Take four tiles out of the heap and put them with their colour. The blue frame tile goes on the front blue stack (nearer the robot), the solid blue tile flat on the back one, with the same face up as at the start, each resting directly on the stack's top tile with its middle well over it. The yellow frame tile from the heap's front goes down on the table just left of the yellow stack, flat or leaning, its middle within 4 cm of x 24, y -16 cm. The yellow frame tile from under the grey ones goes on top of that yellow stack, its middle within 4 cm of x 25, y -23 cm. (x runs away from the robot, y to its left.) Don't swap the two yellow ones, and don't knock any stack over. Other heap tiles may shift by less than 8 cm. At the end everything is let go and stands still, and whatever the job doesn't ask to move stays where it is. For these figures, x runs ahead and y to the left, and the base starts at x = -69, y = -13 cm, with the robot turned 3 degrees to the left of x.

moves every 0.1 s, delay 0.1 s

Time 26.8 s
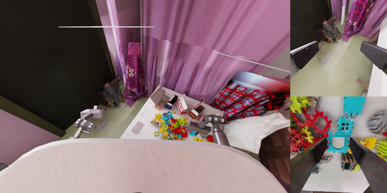C551 R624744335503600500593497464050e620655257 L397708382501566576600501498094e389659244 E500548

R512497501e508498499
R502500500
hold
hold
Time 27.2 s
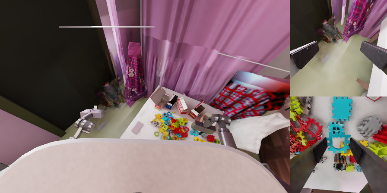C551 R630742335501600500593499464050e624654258 L397708382501566576600501498094e389659244 E500548

hold
R500505503
R500510506
R499511508
R499512508
R499512507
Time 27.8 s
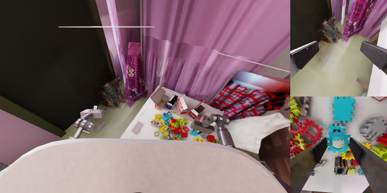C551 R630746337501600499593499464050e623653261 L397708382501566576600501498094e389659244 E500548

R499512507
R500512507500499500500
R500508505
R500507502
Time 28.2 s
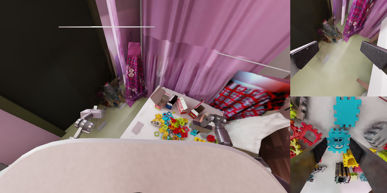C551 R629751340501600499593499464050e622652265 L397708382501566576600501498094e389659244 E500548

R500509500
R500507500
R500504501
R500502500500500500514
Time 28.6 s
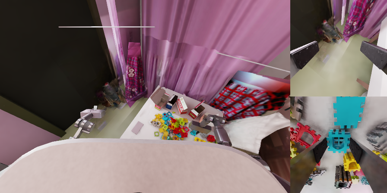C551 R629754340501600499593499464050e622652266 L397708382501566576600501498094e389659244 E500548

R500501500500500500513
hold
hold
hold
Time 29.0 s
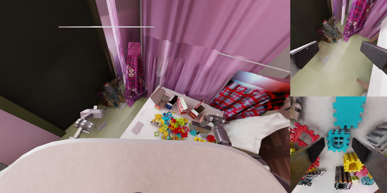C551 R630755340501600499593499464063e622652266 L397708382501566576600501498094e389659244 E500548

hold
R500494500
R500488500
R501487499
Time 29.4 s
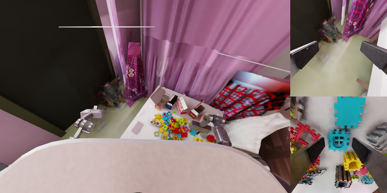C551 R629753341501600500594499465063e622652266 L397708382501566576600501498094e389659244 E500548

R501486499
R501491499
R501492499
R501488499
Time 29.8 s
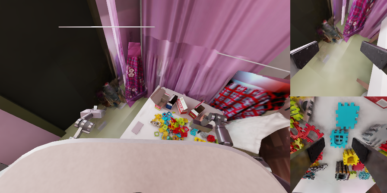C551 R629748341501600500594499465063e623652264 L397708382501566576600501498094e389659244 E500548

R501486499
R501487499
R501492499
R501497499
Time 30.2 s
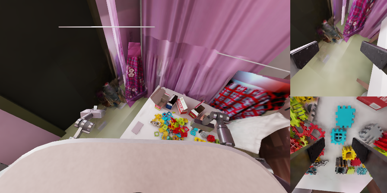C551 R630743340501600500594499465063e624653263 L397708382501566576600501498094e389659244 E500548

hold
hold
hold
R482504489500498500500e489506488
R443510465500494500500e466516464
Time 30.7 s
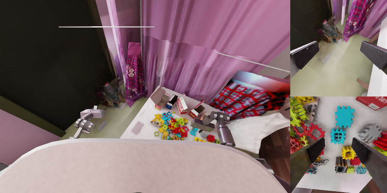C551 R629742340501600500594499466063e622653261 L397708382501566576600501498094e389659244 E500548

R417511446500492500500e449519446
R432505453500494501500e457513454
R470501478e481504479
R494501495
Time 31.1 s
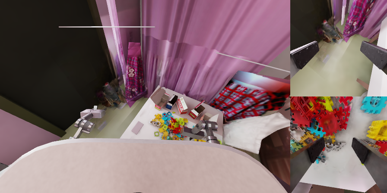C551 R602745323500600500597500474063e607659246 L398708382502566576600501498094e389659244 E500548

hold
hold
hold
R504505501500500500460
R508509501500500500460
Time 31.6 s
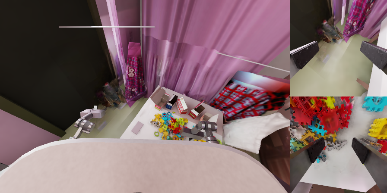C551 R602745323500600500597500474053e606659245 L397708382501566576600501498094e389659244 E500548

R509510501500500500460
R509511501500500500473
R508511501500500500492
R506507501
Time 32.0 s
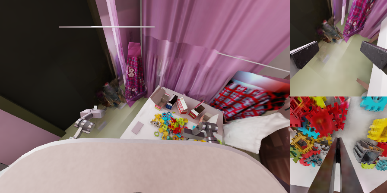C551 R605750323500600500596500473000e608659246 L397708382501566576600501498094e389659244 E500548

R501508500
R499512500
R498514500
R498513499
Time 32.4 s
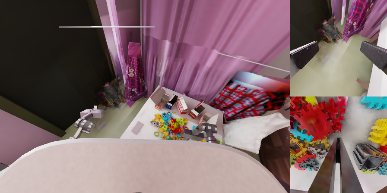C551 R606754323500600500596500473000e608659246 L397708382501566576600501498094e389659244 E500548

R498510496
R498508493
R495504490
R493501488
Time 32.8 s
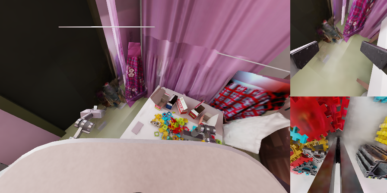C551 R605758321500600500596500473000e607659245 L397708382501566576600501498094e389659244 E500548

R492500488
R493500488
R495500487
R495500486
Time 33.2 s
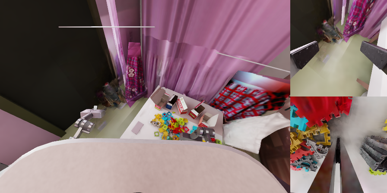C551 R602758317500600500596500474000e606659240 L397708382501566576600501498094e389659244 E500548

R495501486
R497501490
R498497500
R498493508
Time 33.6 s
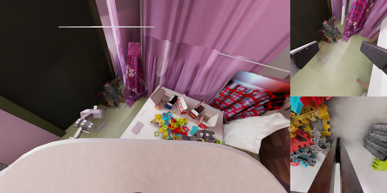C551 R601758312500600500596500474000e605659236 L397708382501566576600501498094e389659244 E500548

R499495507
R496499507
R492501510
R491501512
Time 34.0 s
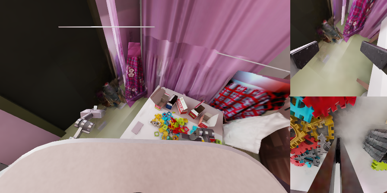C551 R599757315501600500596500474000e604659239 L397708382501566576600501498094e389659244 E500548

R494500508
R492500505
R488500504
R487500504
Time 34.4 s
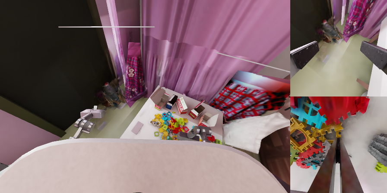C551 R596757318501600500596500474000e602659242 L397708382501566576600501498094e389659244 E500548

R487500501
R486500497
R486500496
R492500497
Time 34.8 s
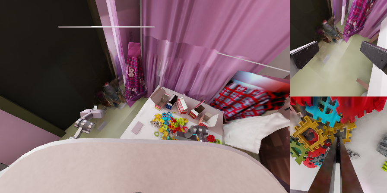C551 R590757319500600500596500474000e599659243 L397708382501566576600501498094e389659244 E500548

R503500501
R511500504
R514500504
R513500505
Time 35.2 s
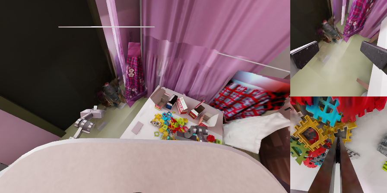C551 R591757319500600500596500473000e599659243 L397708382501566576600501498094e389659244 E500548

R509500503
R502502501
R498504500
R498503500
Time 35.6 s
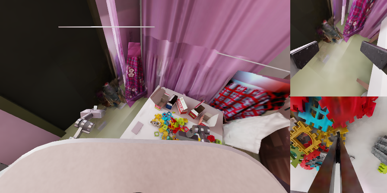C551 R594757320500600500596500473000e601659244 L397708382501566576600501498094e389659244 E500548

R499502500
R503501499
R507500498
R509501495
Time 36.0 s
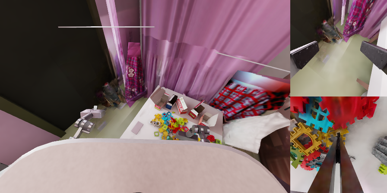C551 R594757321500600500596500473000e601659244 L397708382501566576600501498094e389659243 E500548

R512501492
R509501494
R508501492
R509500489
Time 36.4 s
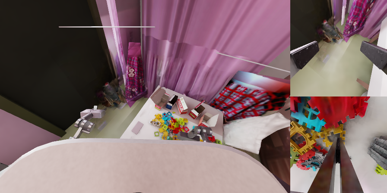C551 R598757319500600501596500473000e604659242 L397708382501566576600501498094e389659244 E500548

R509501489
R507501488
R506500487
R505501487
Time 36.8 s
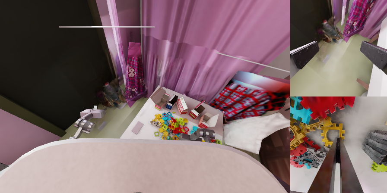C551 R601757314500600501596500473000e605659237 L397708382501566576600501498094e389659244 E500548

R503501492
R501497497
R500493498
R499494501499500500538
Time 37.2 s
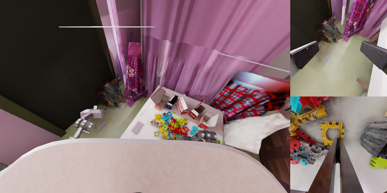C551 R602757311500600500596500473000e606659235 L397708382501566576600501498094e389659244 E500548

R498496506500500500538
R497497507500500500521
R497498506
R498498505
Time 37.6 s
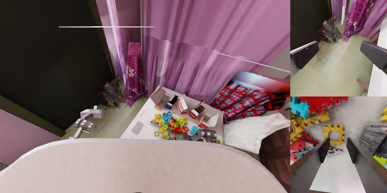C551 R602755313500600500596500474038e606659236 L397708382501566576600501498094e389659244 E500548

R498498504
R498498504
R498499504
R498499504
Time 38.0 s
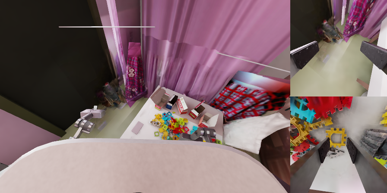C551 R601754315500600500596500474038e605659238 L397708382501566576600501498094e389659244 E500548

R498499503
R499499502
R499499502
R499499503
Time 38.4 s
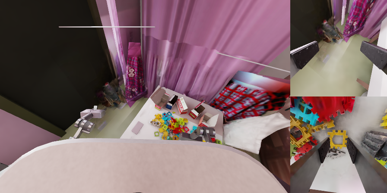C551 R600754316500600500596500474038e605659239 L397708382501566576600501498094e389659244 E500548

R500495501500500500522
R502491499500500500522
R502495500500500500505
hold
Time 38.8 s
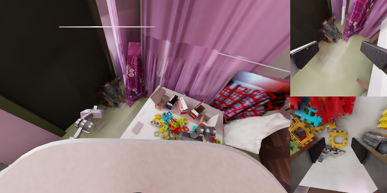C551 R600751316500600500597500474060e605659239 L397708382501566576600501498094e389659244 E500548

hold
hold
R499506500500501500500
R498511500500502500500
R497513500500503500500
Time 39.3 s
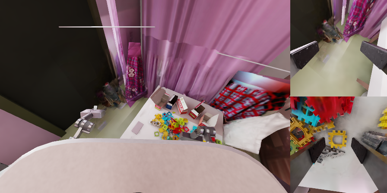C551 R600753316501600499596499473060e605659239 L397708382501566576600501498094e389659244 E500548

R498508501
R499506500
R500509500
R500508500
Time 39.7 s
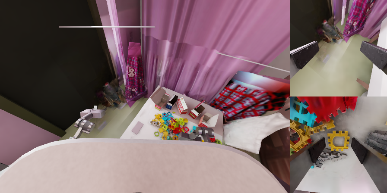C551 R600757316500600500596499471060e604659240 L397708382501566576600501498094e389659244 E500548

R499505500
R499502500500500500484
R500500500500500500484
R501500500500500500495
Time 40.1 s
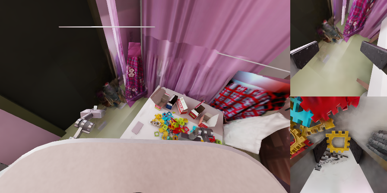C551 R600759316500600500596499470050e604659241 L397708382501566576600501498094e389659244 E500548

R500500500500500500495
R500500500500500500495
R501494499500499500505
R501488500
R500487500
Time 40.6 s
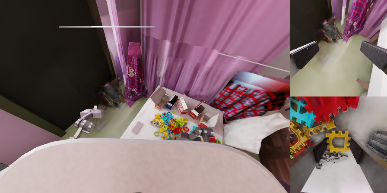C551 R599757316500600500596500471050e604659240 L397708382501566576600501498094e389659244 E500548

R500487499
R501487499
R501491499
R500491499
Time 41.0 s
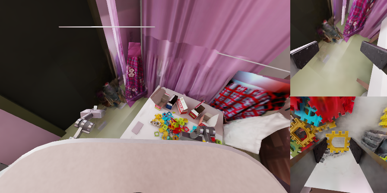C551 R600751316500600500596500471050e604659239 L397708382501566576600501498094e389659244 E500548

R500488499
R501487499
R501487499
R501486499
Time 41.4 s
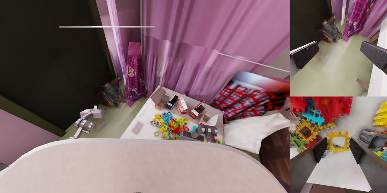C551 R600746316500600500596500472050e605659238 L397708382501566576600501498094e389659244 E500548

R500491500
R500498500
hold
hold
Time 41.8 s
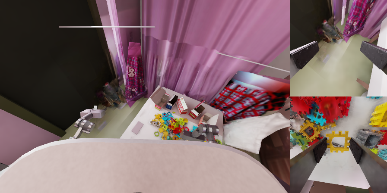C551 R600743316500600500596500472050e607659238 L397708382501566576600501498094e389659244 E500548

hold
R521501501e514499501
R568500503500498499500e545494503
R602494505500496499500e567488505
R588490505e556487504
R540493503e525493502
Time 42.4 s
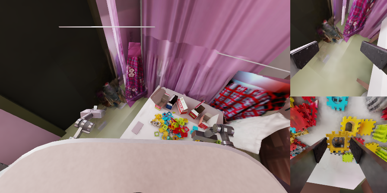C551 R628742316501600499597499475050e622657238 L398708382502566576600501498094e389659244 E500548

R507498500
R500500500
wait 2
R499504505
R498507510
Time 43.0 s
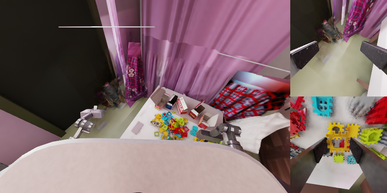C551 R635741317501600500597499474050e628655240 L397708382501566576600501498094e389659244 E500548

R497507512
R498508511
R499504507
R500507502
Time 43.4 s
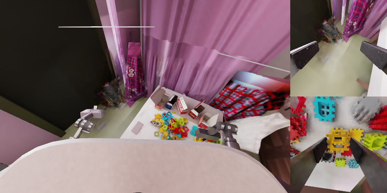C551 R634744321501600499597499474050e626655244 L397708382501566576600501498094e389659244 E500548

R500512500
R500513500
R500513500
R500508500
